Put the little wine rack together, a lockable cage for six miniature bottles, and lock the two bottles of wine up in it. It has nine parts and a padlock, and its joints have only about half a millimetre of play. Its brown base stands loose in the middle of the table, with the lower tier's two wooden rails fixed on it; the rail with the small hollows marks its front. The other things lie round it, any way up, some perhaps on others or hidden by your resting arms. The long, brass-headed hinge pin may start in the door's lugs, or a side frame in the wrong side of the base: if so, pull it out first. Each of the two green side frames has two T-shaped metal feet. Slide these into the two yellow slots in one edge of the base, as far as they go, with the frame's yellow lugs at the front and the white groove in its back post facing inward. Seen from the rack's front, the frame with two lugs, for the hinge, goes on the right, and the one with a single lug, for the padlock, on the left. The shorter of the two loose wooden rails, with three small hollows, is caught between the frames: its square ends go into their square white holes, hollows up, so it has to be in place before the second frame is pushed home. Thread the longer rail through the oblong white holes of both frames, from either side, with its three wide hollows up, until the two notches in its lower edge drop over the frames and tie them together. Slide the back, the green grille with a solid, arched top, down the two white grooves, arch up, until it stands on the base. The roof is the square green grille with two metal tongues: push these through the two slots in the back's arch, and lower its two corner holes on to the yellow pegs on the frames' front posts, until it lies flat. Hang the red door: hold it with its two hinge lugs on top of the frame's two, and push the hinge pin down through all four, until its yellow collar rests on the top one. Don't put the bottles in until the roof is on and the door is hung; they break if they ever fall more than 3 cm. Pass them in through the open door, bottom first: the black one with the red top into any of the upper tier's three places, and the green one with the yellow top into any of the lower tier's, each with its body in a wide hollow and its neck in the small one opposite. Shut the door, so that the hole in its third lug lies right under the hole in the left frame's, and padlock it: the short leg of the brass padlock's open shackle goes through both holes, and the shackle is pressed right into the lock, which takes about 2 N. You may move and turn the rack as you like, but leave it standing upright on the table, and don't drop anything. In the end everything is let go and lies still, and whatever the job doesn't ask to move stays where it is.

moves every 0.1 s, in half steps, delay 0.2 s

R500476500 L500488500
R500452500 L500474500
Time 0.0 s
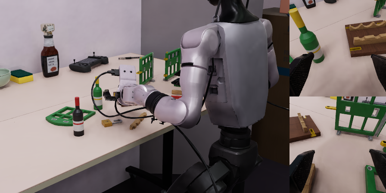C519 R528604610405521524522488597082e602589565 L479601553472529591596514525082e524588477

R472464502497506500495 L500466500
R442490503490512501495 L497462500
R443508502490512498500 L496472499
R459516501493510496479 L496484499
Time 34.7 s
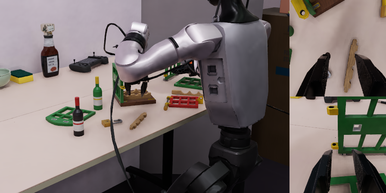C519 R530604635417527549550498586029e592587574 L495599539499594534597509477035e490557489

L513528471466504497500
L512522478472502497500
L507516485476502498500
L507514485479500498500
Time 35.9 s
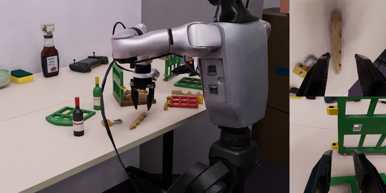C519 R530604635417527549550498586029e592587575 L499606531500600499594500465035e487549501

L499498504
L499498504e499490499
hold
hold
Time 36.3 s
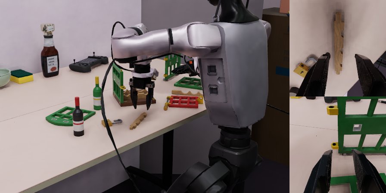C519 R530604635417527549550498586029e592587575 L498606532500600500594500466035e487549501

L500502497
hold
hold
R487502507 L500514503
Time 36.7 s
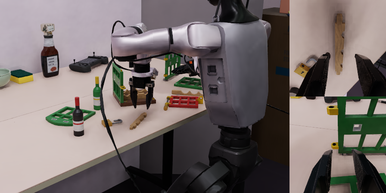C519 R530604635417527549550498586029e592587575 L498606532500600500594500467035e487548501

R477506511 L500524506
R477508511 L498526507
R483510508503500500500 L497522506
R484510507 L496518504501500499500e499488501
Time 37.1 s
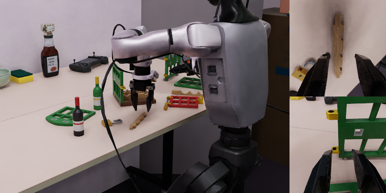C519 R526603637416526548550500587029e589586576 L499609533500600499594500466035e487549502

R484508507 L497518503e499480501
R490506504 L499514501
R490506504 L504516499
R487506504 L500514500
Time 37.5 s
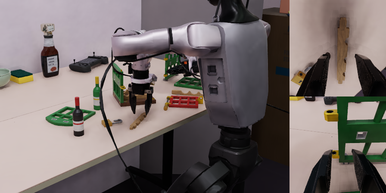C519 R524605638417526549550499586029e587586578 L498612533500600500594500467035e487549502

R483506505 L500516503
R489504503 L499510501e500492506
R493504498 L499504501e499488504
R496502499501498499471 L500502500500498500465
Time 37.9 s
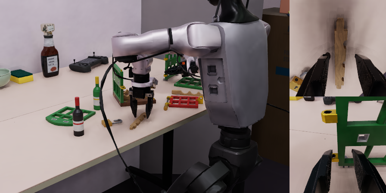C519 R523605640417526549551499586029e585585578 L498614533500600500594500466035e487549502

R496500499501498499471 L503504497499498499465
R497500497501500499486 L504502499499498499480
R497500497501500499491 L504500499499500499486
R497500497500500500491 L504500499499500499486
